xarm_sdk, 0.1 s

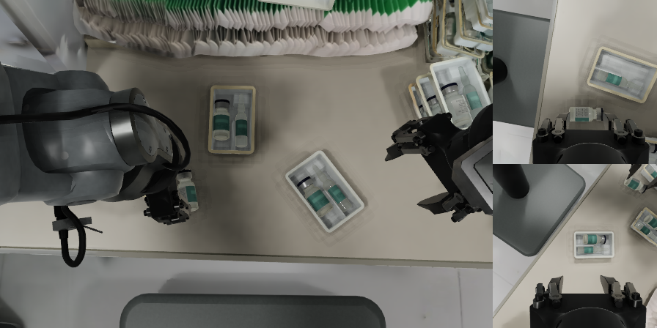R 412 -170 136, 5 17 -98, 80 59 14, 60. L 417 85 38, 3 -14 -99, 98 19 0, 51. Camera 288 -3 714, 23 1 -97, 1 -100 -1
right.set_servo_cartesian([411.5, -170.2, 135.8, 171.8, -5.9, 127.2])
right.set_gripper_position(569)
left.set_servo_cartesian([417.3, 85.2, 38.3, 179.8, 8.3, 101.0])
left.set_gripper_position(489)

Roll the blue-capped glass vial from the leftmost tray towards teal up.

right.set_servo_cartesian([411.6, -170.2, 135.8, 171.8, -5.9, 127.2])
left.set_servo_cartesian([414.2, 90.5, 38.1, 179.7, 16.5, 101.4])
left.set_gripper_position(388)
